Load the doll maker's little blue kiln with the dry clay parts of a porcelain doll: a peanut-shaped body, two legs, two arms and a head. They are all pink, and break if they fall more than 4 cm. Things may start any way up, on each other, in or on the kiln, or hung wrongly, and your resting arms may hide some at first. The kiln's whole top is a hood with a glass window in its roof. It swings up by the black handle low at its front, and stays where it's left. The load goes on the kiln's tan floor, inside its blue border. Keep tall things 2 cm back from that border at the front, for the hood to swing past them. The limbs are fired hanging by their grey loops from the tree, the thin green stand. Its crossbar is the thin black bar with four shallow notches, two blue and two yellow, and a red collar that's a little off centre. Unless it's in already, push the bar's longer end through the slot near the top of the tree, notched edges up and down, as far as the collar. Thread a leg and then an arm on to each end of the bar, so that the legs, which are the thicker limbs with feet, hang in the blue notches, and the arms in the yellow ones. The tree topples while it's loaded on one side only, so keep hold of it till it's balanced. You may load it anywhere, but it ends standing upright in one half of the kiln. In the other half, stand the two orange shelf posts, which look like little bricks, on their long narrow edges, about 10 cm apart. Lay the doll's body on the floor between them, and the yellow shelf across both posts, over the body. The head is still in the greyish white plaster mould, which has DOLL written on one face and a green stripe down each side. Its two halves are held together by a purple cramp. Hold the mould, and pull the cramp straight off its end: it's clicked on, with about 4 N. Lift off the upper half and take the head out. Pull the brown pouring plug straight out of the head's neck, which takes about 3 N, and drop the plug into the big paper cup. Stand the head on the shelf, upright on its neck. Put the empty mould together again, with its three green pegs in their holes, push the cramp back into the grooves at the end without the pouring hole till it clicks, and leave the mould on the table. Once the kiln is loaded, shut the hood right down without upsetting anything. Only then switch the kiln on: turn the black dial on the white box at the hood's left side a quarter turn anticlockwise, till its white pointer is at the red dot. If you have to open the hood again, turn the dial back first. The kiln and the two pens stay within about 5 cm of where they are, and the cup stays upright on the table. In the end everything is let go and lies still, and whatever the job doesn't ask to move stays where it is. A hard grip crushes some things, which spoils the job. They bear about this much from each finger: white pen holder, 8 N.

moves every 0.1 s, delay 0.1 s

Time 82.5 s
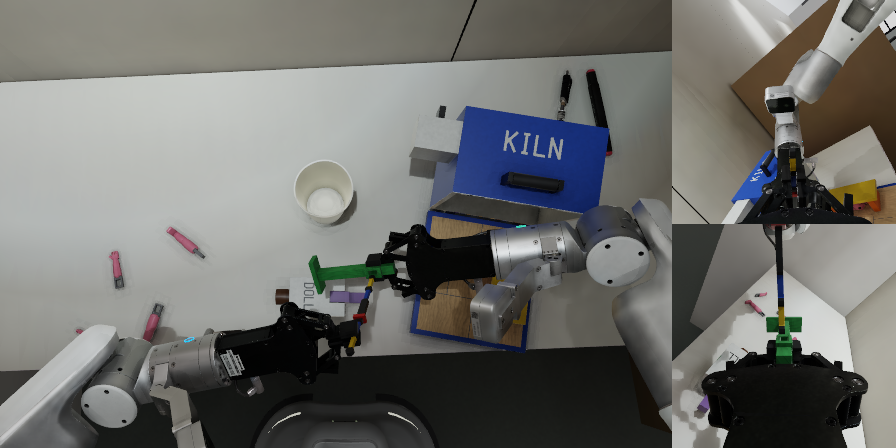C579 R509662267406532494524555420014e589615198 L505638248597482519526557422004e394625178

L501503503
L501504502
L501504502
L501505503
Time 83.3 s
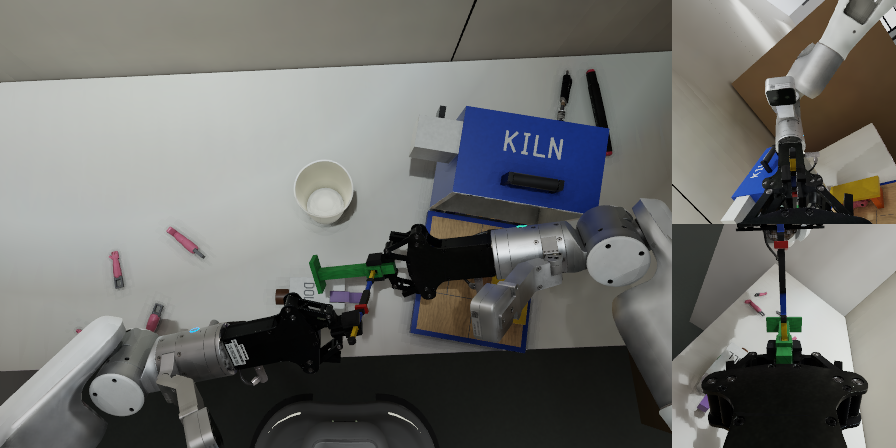C579 R509662267406532494524555420014e589615198 L506641251596482519526557422004e396627180

L501506504
L502506504
L501505504
L501505503
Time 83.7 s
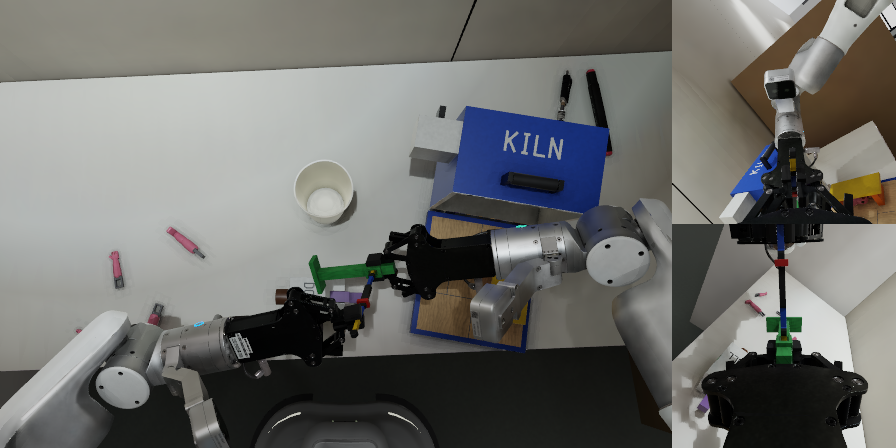C579 R509662267406532494524555420014e589615198 L506643253596482519526557422004e398628181

L502506504
L502505504
L501505504
L501505504
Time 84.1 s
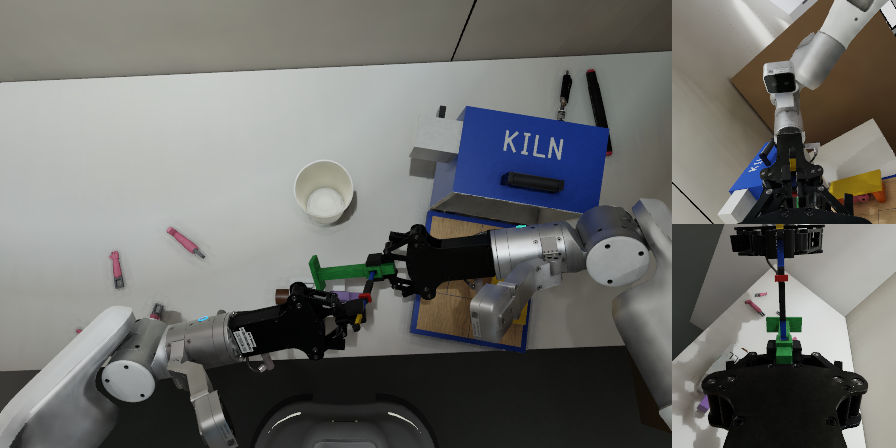C579 R509662267406532494524555420014e589615198 L507645254596482519526557422004e400629182

L501505503e507507500
L501505504e507507500
L501505505
L501505504
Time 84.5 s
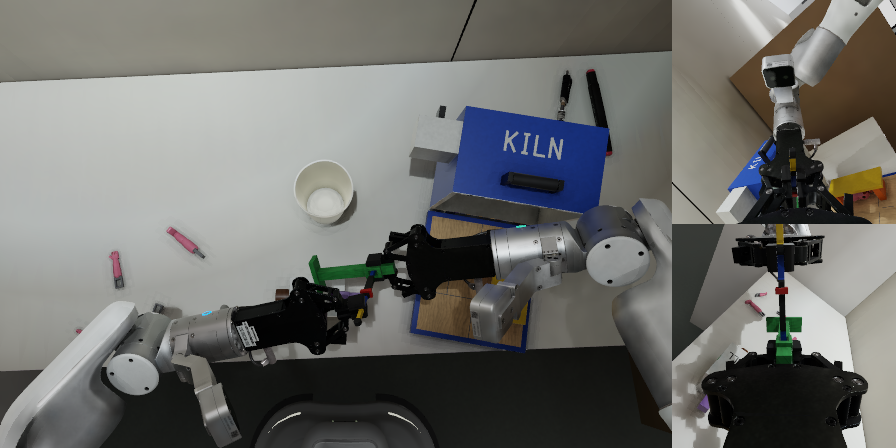C579 R509662267406532494524555420014e589615198 L508647256597482519526557422004e402631182

L501505504
L502505504
L501504504
L501505504
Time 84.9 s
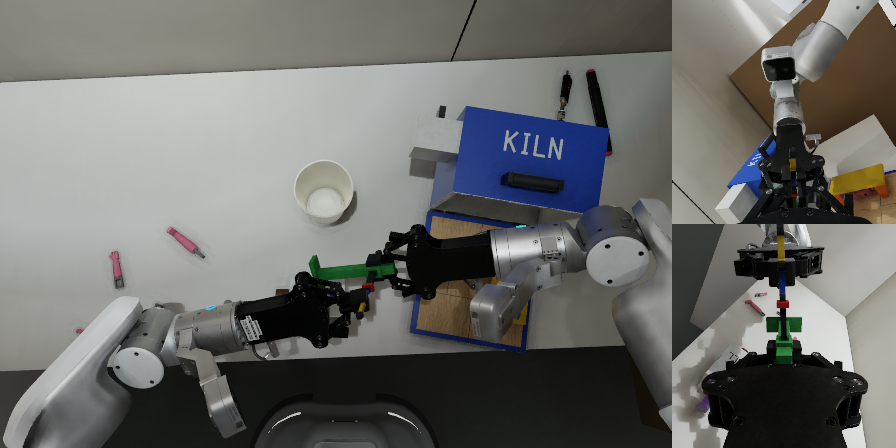C579 R509662267406532494524555420014e589615198 L508649257596482519526557422004e405632183

L502505504
L501505504
L501504504e508507500
L502505504e509507500
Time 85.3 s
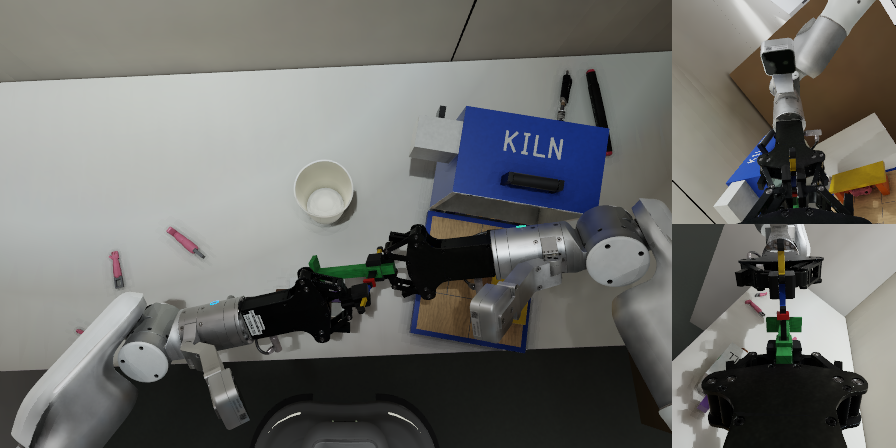C579 R509662267406532494524555420014e589615198 L509651259597482518525557422004e407633184

L501505504
L501504503
L501504503
L501504503
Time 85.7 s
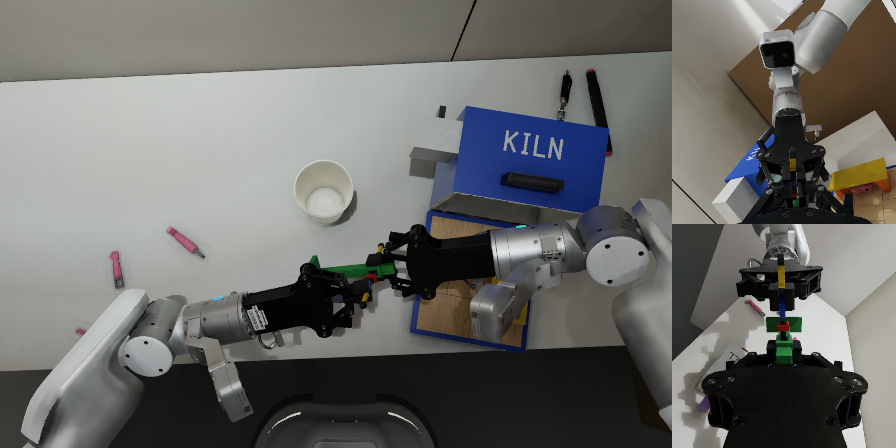C579 R509662267406532494524555420014e589615198 L509653260596482519526557422004e409634184

L501504503
L501503503
L501503503
L500502502e506505499
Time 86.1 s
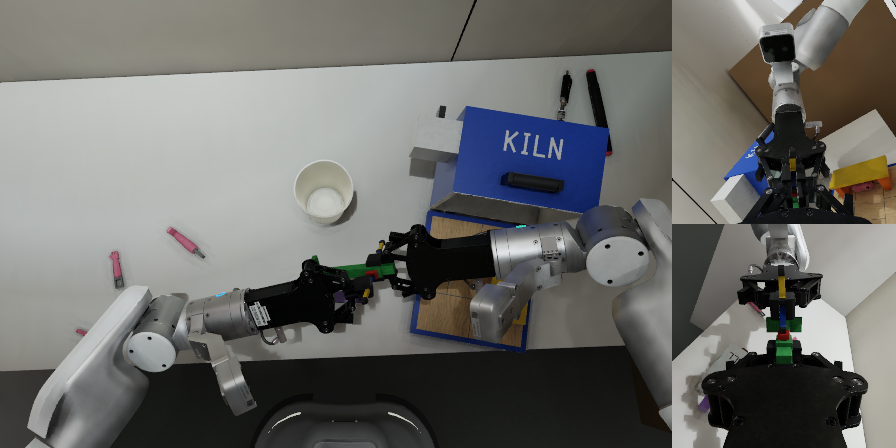C579 R509662267406532494524555420014e589615198 L510654261596482519526557422004e411635185

Le505505499
hold
hold
hold
